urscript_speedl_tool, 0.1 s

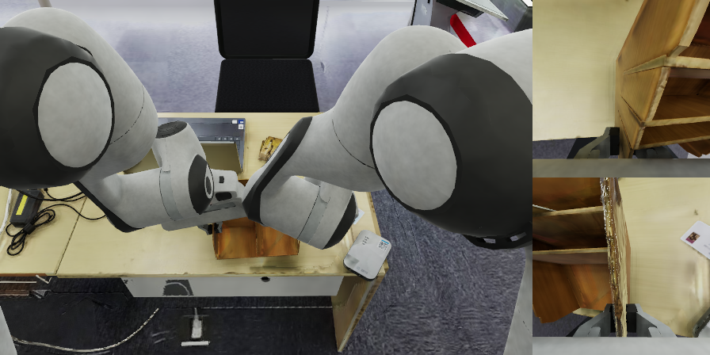R 78 714 452, -19 98 10, 98 18 8, 6. L -117 718 454, 20 97 -12, 98 -19 10, 6. Camera 807, 0 76 65, 100 -1 0

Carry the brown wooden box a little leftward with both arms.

speedl(in_tool([-0.006, -0.060, 0.020, -0.02, -0.01, 0.11]), a=5) # right
rq_move(255) # right
speedl(in_tool([0.016, -0.062, -0.002, 0.02, -0.02, 0.10]), a=5) # left
rq_move(249) # left
